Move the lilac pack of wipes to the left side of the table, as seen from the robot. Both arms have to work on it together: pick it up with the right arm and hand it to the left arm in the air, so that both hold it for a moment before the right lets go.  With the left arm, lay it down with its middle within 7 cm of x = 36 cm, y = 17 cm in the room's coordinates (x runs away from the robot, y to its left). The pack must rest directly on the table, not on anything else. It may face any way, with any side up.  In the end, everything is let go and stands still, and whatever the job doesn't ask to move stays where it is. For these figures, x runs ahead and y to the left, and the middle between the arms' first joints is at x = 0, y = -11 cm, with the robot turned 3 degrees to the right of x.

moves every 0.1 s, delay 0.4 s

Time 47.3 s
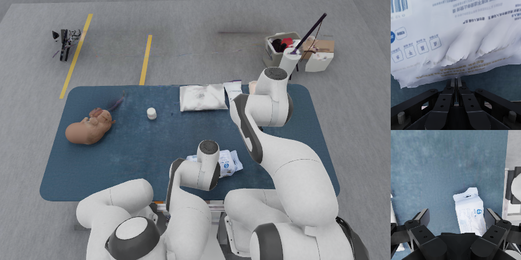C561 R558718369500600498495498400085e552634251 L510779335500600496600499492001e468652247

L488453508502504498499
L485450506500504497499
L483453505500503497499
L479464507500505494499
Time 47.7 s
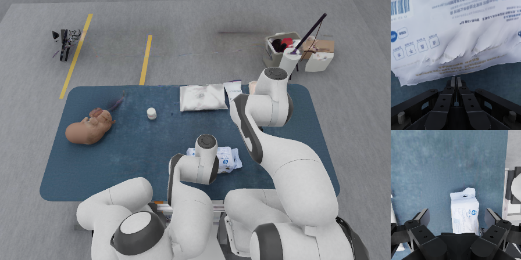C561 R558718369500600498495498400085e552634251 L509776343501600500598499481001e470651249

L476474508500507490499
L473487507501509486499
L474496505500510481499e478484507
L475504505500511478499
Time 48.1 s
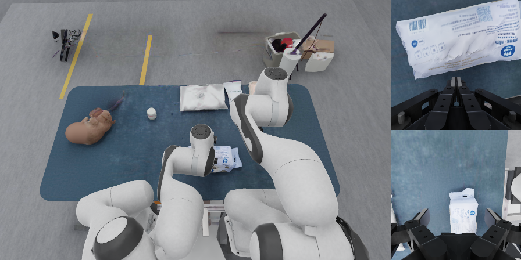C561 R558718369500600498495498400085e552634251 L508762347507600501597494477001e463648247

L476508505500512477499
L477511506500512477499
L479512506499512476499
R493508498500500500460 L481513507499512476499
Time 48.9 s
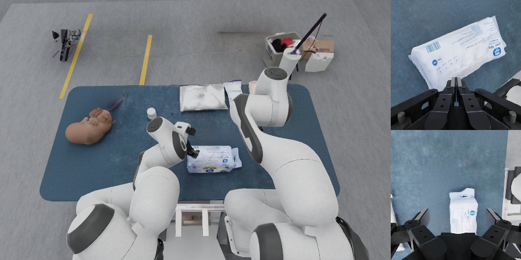C561 R558718369500600498495498400083e552634251 L496758356544590501581461456001e456639256

R471537489501502500460 L494507504497509479499
R470537489502503501460 L495506505497510479499
R474533491502503501462 L495505504497509481499
R472535490501503500470 L493506506497509480499
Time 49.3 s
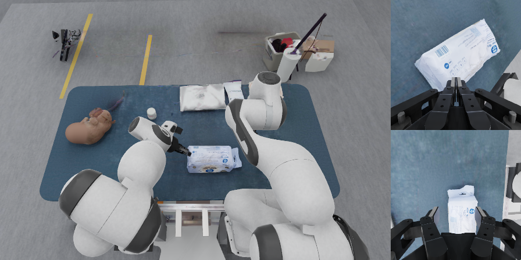C561 R553724367500600498495498400051e552634251 L490760360561579496566446447001e452631275

R471537490501503500479 L491506506497510479499
R474533491501503500488 L493506504497509481499
R475533491 L493506505497509481499
R477531492 L494506503497509482499
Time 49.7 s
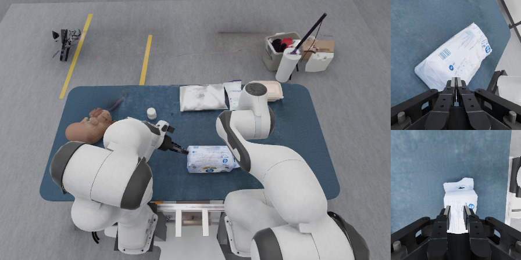C561 R546733365500600499494499400017e553634251 L487762362573568492552437442001e445627293

R479529493 L495505502497508483499
R481526494 L495505501496507485499
R485521495 L496504499496506488499
R487518496 L496504498497506490499
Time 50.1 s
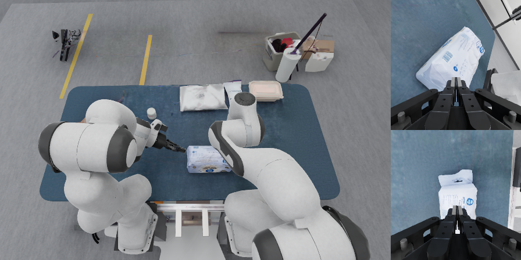C561 R539741362501600499493499400001e553633253 L484763365582556486537431438001e434627309

R489515497 L496503497497506490499
R489514497 L496503496497505491499
R490514496501502501499 L495503495497505491499
R490514496 L494504495497505491499
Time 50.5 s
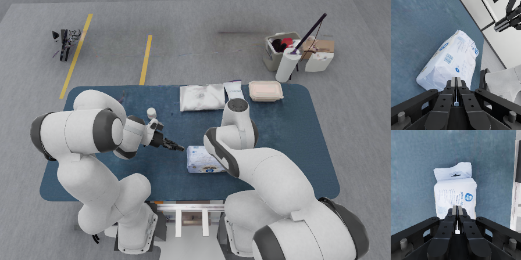C561 R534747361501600499493499400001e553632256 L482764368587546482525427436001e424630321

R490515496 L494504495497505491499
R491513496 L495504495497505492499
R493511497 L496503494496504494499
R495509497 L497503492496503496499
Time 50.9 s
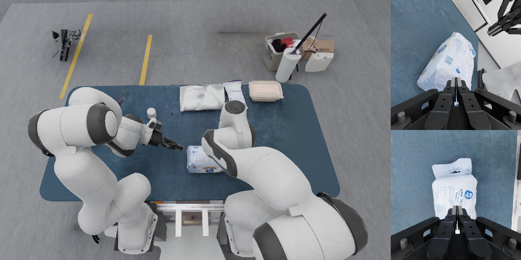C561 R532749361501600500493500400001e553631258 L481764369589541479519426435001e419633326

R496507498 L498502491496503497499
R496507498 L498502490497503497499
R496506498 L497502490497503498499
R496506498 L497502490497503498499
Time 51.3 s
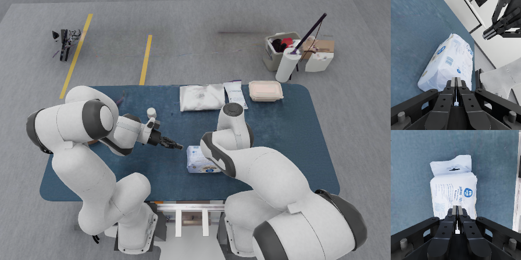C561 R530751360500600500492500400001e553631259 L480765370590536478514426435001e415635329

R496506497 L497502489497503498499
R496506497 L497502489497503498499
R496506497 L497502489497503498499
R497506498 L497502489496503498499
R497506498 L497502489496503498499
R497506498 L498502491497502498499
R497505498 L498501493497501498499
R497505498 L498501494497501499499
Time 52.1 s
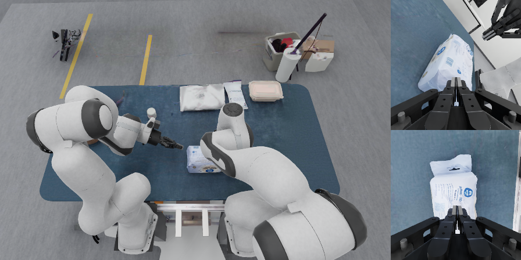C561 R530752360500600500492500400001e553630259 L480765370591536477513426434001e415636330

R498504498 L498501494497501499499
R498504499 L498501494497501499499
R498504499 L498501494497501499499
R498504499 L498501494497501499499
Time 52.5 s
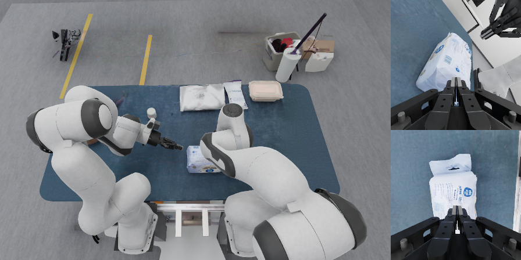C561 R530752360500600500492500400001e553630259 L480765369591535476512425435001e414636330

R498504499 L498501494497501499499
R498504499 L498501495
R498504499 L499501496
R499503499 L500501497
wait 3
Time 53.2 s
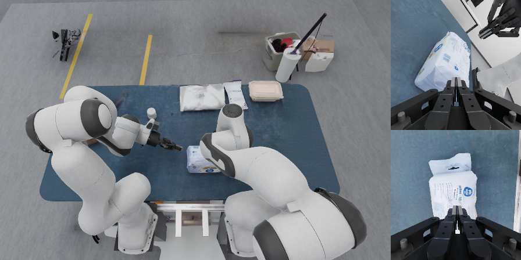C561 R530753360500600500491500400001e553630260 L480765368591534475511424436001e414636331

hold
R490507501500498500499
R481514502500496500499 L500501500
R472523503499493500499
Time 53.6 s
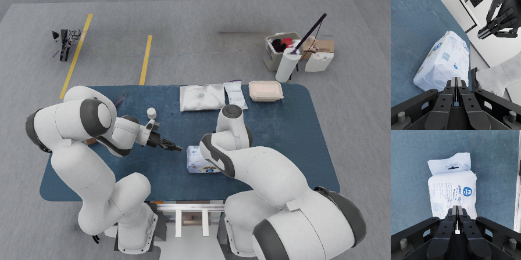C561 R529753360500600500491500400001e553630260 L480765368591533475510423436001e413637331

R467529504499491500499 L499502500
R473528504498493500499 L499503500
R480525505498495500499 L498504500501499500499
R488521506498498500499 L498504500
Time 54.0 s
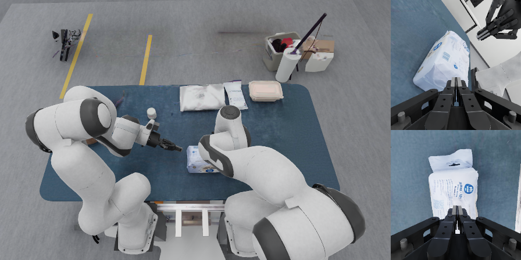C561 R527755360500600501493501400001e553629263 L479765367591533475510423437001e413637331

R493518507 L497505499
R495516506 L497506499501498500499
R497516506 L497507498
R498516506 L497507498
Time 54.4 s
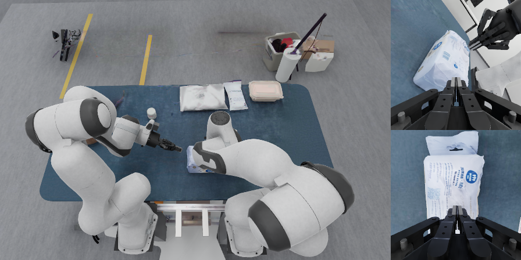C561 R520763360500600502500502400001e551627273 L479766367591533475510423437001e413637331

R499517506 L496508497
R500513506 L496509497502498501499
R500511506 L495510497502498501499
R500510505 L495510496503498501499
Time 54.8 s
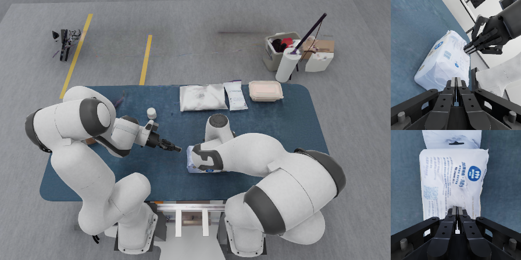C561 R519768360500600501501501400001e549626280 L479766367591533475511422438001e412637332

R500510505 L495511496503498501499
R500510505 L494511496503498501499
R500510505 L494512496503497501499
R500510505 L493512496503497500499
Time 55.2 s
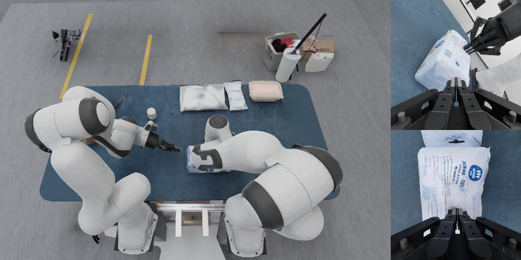C561 R518769360500600501500501400001e548626282 L478767367592532476512422439001e412638332

R500510505 L493512496504497500499
R500497505 L494512497504497500499
R500484505 L494512497504497501499
R506475504496501503499 L495511497503497501499
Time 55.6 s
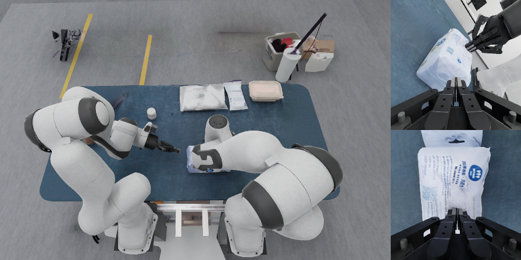C561 R518769360500600501500501400001e548626282 L477768366592533477513421439001e411638333

R513467504494504506499 L495510497503497501499
R523470503490507512499 L495510497503497501499
R530476502488508516499 L495510498504497501499
R534484501487509519499 L495510498504497500499
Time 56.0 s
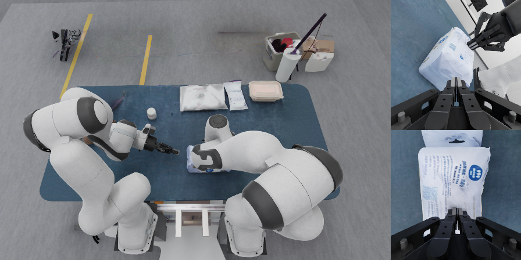C561 R518768360499600501500501400001e549626282 L475770366592532478513422439001e409639334

R536489500486509521499 L495510498504497500499
R536491501486510521499 L496509498503497500499
R536492503485510522499 L496509498503497501499
R535493504485510522499 L496509498503498501499
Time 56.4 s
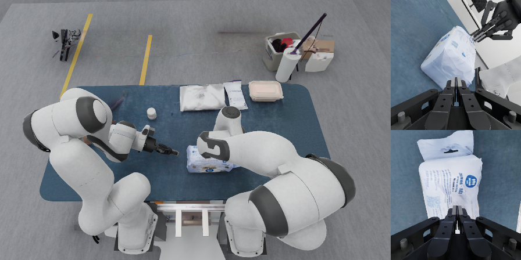C561 R524763361489599494490492401001e553626277 L474772365592533479514422440001e408640334

R535495506485509522499 L496509498504498501499
R535498507486509523499 L496508498504498501499
R534501508486510523499 L496508498504498501499
R535507510486510523499 L496508498503498501499
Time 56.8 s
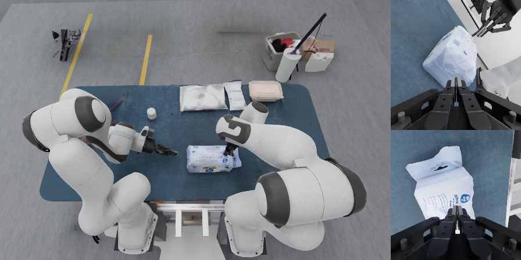C561 R535761360468593484479477405001e557626280 L473773365593532481515421440001e407641335

R535512511486510523499 L497508497503498501499
R535519513486509523499 L497507498503498501499
R534524514486509523499 L498506498503498501499
R526520513490505517499 L498506498504498501499
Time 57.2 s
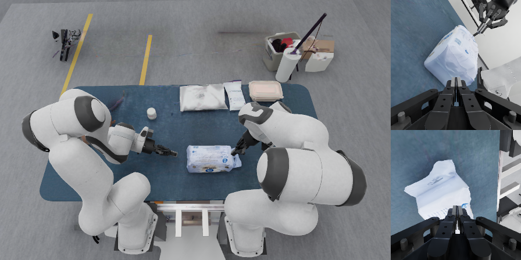C561 R544761359447582478473459413001e559626290 L473774365593532481515422440001e407641335

R524520513492504516499 L498506498504498501499
R520517512493504515499 L498505498504498501499
R519512512494505516499 L498505499503498501499
R518509510496504514499 L498505499503498501499
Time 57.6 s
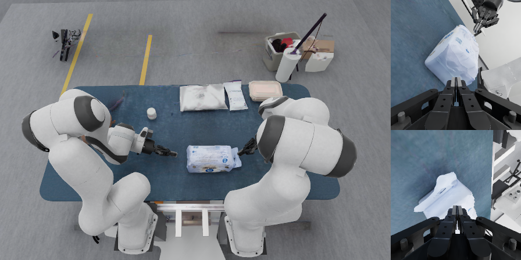C561 R553766361429567477471442424001e562629310 L473774365593532482516421440001e406641336

R518507509497503512499 L498505499503498501499
R516504509499502511499 L498505499503498501499
R514502509499502511499e517519522 L498505499503498501499
R513500509500502510499e517518519 L499505499503498501499
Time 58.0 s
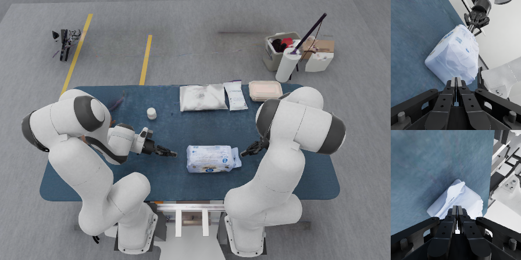C561 R557773362421556476473432431001e566636326 L472774364593532482516422440001e406641335

R512500508500502510499 L499504499503498500499
R511500508500502510499 L501502500
R509499508501501509499 L501502501
R508498507502500508499 L502501502
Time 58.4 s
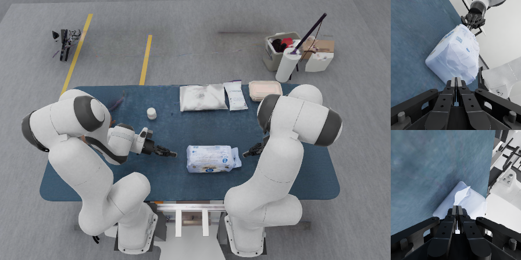C561 R560776363417550477475427436001e569641334 L472775364593533482516422440001e406641335

R506496507503500507499 L502501502
R505494506503499506499 L502501502
R504492506503499505499 L502501502
R504491506504499505499 L502501502
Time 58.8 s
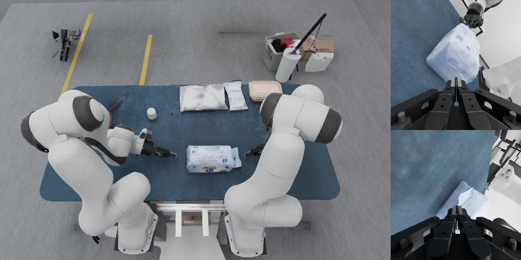C561 R562778364414546478476424439001e572645338 L472775364593533483516423439001e406641335

R504491505504499505499 L502501501
R504491505504499505499
R504491505504499505499
R504491505504499505499
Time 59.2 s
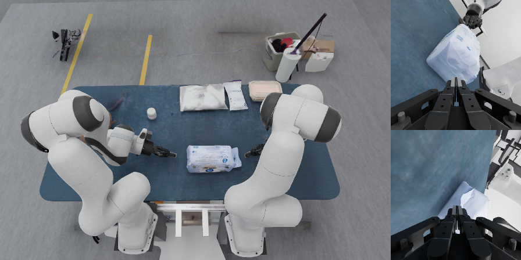C561 R562779364413545478476424440001e573646339 L472775364593533483516423439001e405642335

R504491505504499505499
R505493504503500504499
R504496502502500503499
R503499501
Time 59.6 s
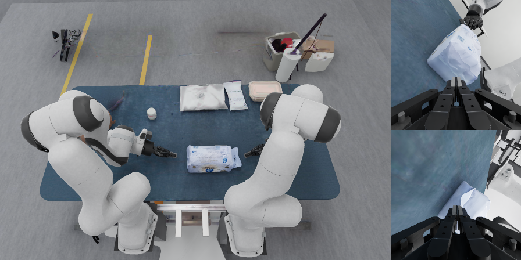C561 R562778364413544478477424439001e573646339 L472776364593533484517423438001e405642336

hold
hold
hold
hold
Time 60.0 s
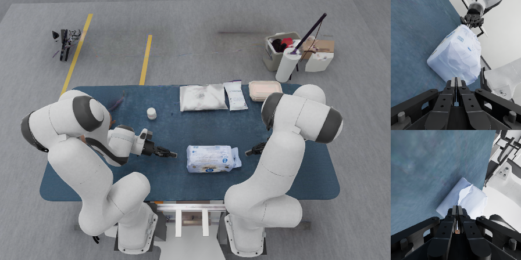C561 R563776365412542479479425437001e574646339 L472776364593533484517423438001e405642336

hold
hold
hold
hold
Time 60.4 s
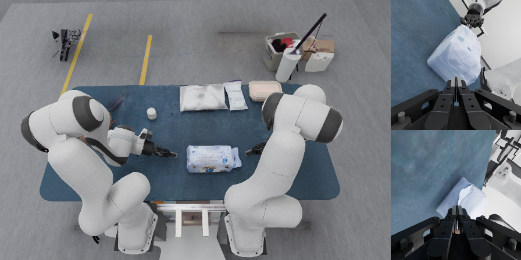C561 R564776365411542479480425437001e574647339 L472776364593533484517423438001e405642336

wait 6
R490505500 L507506500496499501499
R481510500 L514512501491497502499
R471516500 L523519501486495502499
R467520498 L527522501484495502499
R473520497 L524520501487496502499
R476517495500499497499 L522516504490497501499
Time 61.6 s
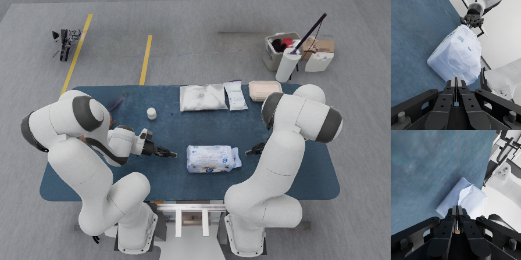C561 R563777366411541479481425437001e574647340 L472776364593533485517423439001e405642336

R480514496500500497499 L518512506492497501499
R486511497501500496499 L514508508494498501499
R487508496501501496499 L513506507496499501499
R488506496501501496499 L513504507497499501499
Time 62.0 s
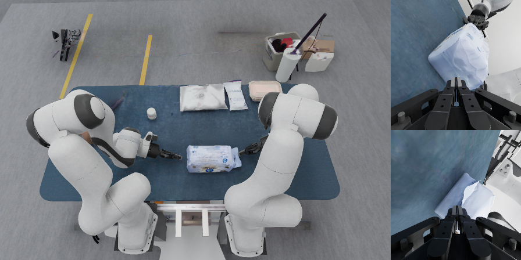C561 R554780367410539478483424437001e572649342 L479781363593533485522417449001e405645341

R488505496501501497499 L513503507
R488504495501501497499 L513503506
R488504495501500496499 L513503506
R488504495501500496499 L513503505
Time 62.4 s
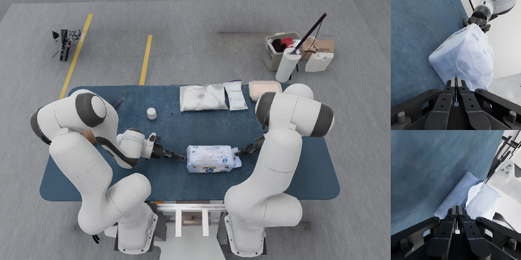C561 R550782367411539477483424437001e571650344 L482782363593533485523415453001e404648343

R489503496501500496499 L512503505
R491502496501501496499 L510503505
R492502496501501496499 L510503505
R492502496501501496499 L509503505
